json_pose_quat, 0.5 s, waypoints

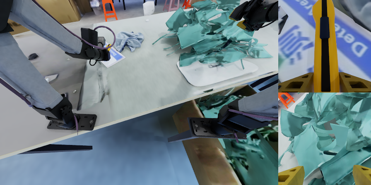R 456 -438 217, 86 12 -49, -12 -89 -43, 57. L 432 261 30, 77 1 -64, 1 -100 -1, 26. Camera -87 1 415, 52 4 -85, 4 -100 -2
{"right": {"position": [0.456, -0.438, 0.217], "rotation": [0.162, -0.848, 0.164, -0.478], "gripper": 0.057}, "left": {"position": [0.432, 0.261, 0.030], "rotation": [0.004, -0.905, -0.002, -0.425], "gripper": 0.026}}

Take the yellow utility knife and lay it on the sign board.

{"right": {"position": [0.466, -0.459, 0.220], "rotation": [0.137, -0.840, 0.185, -0.491], "gripper": 0.058}, "left": {"position": [0.443, 0.270, 0.039], "rotation": [0.012, -0.893, -0.007, -0.449], "gripper": 0.000}}
